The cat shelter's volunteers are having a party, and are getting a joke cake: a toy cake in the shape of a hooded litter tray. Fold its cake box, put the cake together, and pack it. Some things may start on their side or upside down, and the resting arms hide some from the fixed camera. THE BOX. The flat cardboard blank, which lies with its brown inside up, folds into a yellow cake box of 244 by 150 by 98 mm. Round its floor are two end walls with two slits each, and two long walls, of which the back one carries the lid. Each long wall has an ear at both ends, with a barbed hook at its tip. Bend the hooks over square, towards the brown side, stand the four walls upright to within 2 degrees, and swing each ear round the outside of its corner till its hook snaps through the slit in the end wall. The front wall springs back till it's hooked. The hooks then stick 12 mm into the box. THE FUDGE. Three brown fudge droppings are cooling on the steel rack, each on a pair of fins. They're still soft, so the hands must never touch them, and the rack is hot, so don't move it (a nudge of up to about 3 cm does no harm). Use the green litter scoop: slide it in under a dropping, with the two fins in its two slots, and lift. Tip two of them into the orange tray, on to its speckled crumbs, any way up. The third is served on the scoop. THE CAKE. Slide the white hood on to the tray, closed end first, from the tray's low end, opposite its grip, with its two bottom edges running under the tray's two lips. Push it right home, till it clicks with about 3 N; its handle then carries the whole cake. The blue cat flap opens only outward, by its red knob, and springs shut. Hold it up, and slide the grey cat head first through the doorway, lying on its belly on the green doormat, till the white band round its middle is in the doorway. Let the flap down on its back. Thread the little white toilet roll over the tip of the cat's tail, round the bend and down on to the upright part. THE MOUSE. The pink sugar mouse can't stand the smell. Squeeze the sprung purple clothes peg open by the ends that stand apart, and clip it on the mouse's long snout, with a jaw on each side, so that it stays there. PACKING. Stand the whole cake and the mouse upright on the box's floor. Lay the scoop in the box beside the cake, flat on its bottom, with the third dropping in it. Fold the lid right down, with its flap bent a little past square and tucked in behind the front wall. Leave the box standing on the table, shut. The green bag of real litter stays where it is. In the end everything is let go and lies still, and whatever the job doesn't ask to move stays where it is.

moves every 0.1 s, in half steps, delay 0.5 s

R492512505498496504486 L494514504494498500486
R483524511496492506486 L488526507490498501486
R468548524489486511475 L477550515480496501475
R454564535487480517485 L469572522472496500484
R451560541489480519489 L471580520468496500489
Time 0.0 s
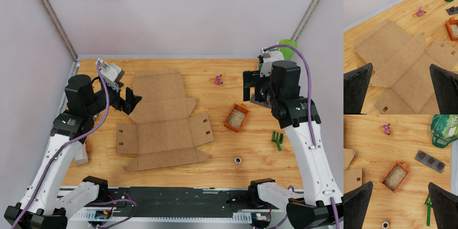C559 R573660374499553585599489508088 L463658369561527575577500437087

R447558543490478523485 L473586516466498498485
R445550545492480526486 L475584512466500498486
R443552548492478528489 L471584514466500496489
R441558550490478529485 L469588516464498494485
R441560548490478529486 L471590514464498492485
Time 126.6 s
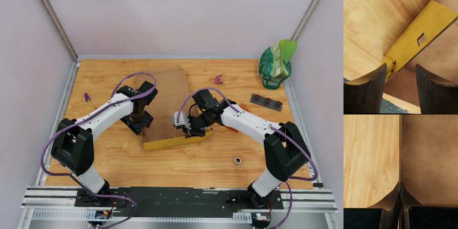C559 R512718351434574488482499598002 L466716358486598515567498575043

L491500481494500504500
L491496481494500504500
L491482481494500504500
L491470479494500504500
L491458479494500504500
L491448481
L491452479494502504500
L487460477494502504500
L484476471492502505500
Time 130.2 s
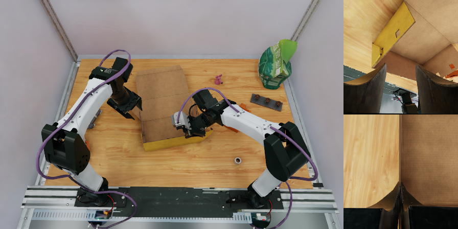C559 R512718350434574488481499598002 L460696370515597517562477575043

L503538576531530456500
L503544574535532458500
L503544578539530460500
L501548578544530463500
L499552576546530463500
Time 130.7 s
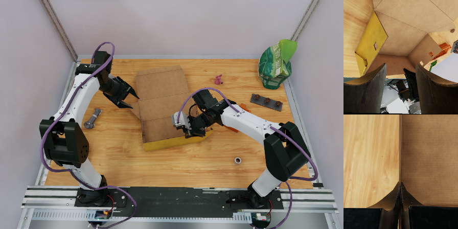C559 R512718350434574488481499598002 L458696383542587526560452564043

L497560576550528465500
L497564572550528469500
L499552554542522475500
L501546544537520480500
L502540534535518484500
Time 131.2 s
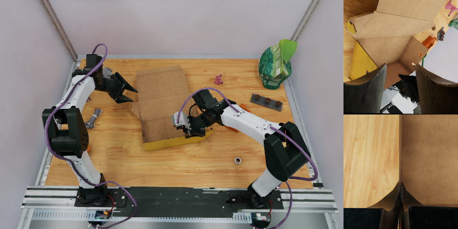C559 R512718350434574488481499598002 L456703396562570535554429546043

L500542530531516486500
L498548524525514488500
L497546518521512489500
L497536510517512491500
L500532506515510491500
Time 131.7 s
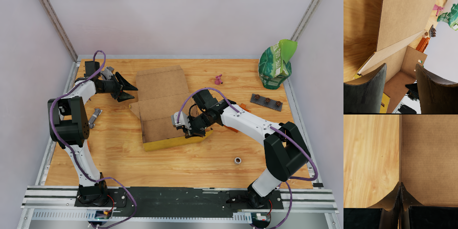C559 R512718350434574488481499598002 L454712406573554542547416526043

L500530504512510493500
L500536502510510493500
L498540502509510493500
L498542500509510493500
L496536498508508495500
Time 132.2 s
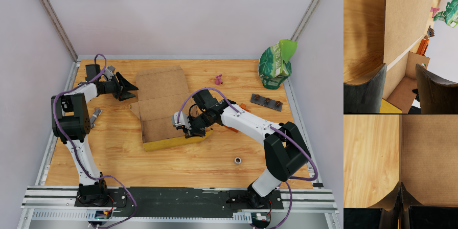C559 R512718350434574488481499598002 L454717410576547545544412516043

L498528496506508494500
L498524494506508494500
L498522494504508496500
L499524492504506496500
L499524492502506496500
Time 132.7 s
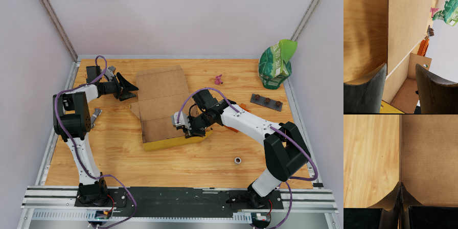C559 R512718350434574488481499598002 L454719411578544545543411513043

L499524492502506496500
L499524492502506496500
L499524492502506496500
L499524492502506496500
L499524492502506496500
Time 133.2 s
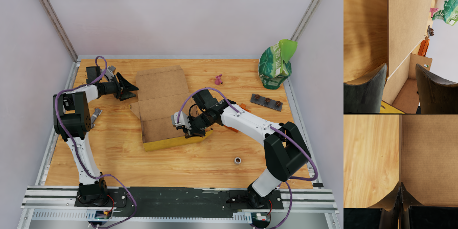C559 R512718350434574488481499598002 L454719412578542546543410510043

L499526492500506496500
L499524492500506496500
L501518492
L500508494
L502504496
L502506496
L500506496
